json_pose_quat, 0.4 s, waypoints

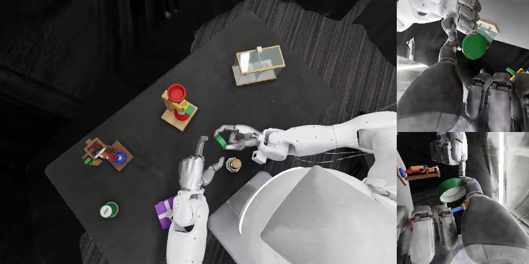R 363 -47 154, 24 92 31, -83 3 56, 55, tips -51 -65 201, -51 -132 201, -22 -77 98, -3 -78 93, 16 -85 82. L 366 3 176, 6 -85 -52, 98 -5 20, 78, tips -59 50 200, -61 140 199, -28 75 100, -8 77 94, 9 86 86. Camera 335 103 996, 14 -13 -98, -69 -72 0
{"right": {"position": [0.363, -0.047, 0.154], "rotation": [0.456, -0.198, 0.552, 0.669], "gripper": 0.055, "thumb": [-0.051, -0.065, 0.201], "index": [-0.051, -0.132, 0.201], "middle": [-0.022, -0.077, 0.098], "ring": [-0.003, -0.078, 0.093], "little": [0.016, -0.085, 0.082]}, "left": {"position": [0.366, 0.003, 0.176], "rotation": [0.395, 0.664, 0.563, -0.292], "gripper": 0.078, "thumb": [-0.059, 0.050, 0.200], "index": [-0.061, 0.140, 0.199], "middle": [-0.028, 0.075, 0.100], "ring": [-0.008, 0.077, 0.094], "little": [0.009, 0.086, 0.086]}}

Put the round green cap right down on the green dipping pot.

{"right": {"rotation": [0.457, -0.198, 0.553, 0.668], "gripper": 0.043}, "left": {"position": [0.367, -0.019, 0.166], "rotation": [0.396, 0.663, 0.564, -0.292], "gripper": 0.080}}
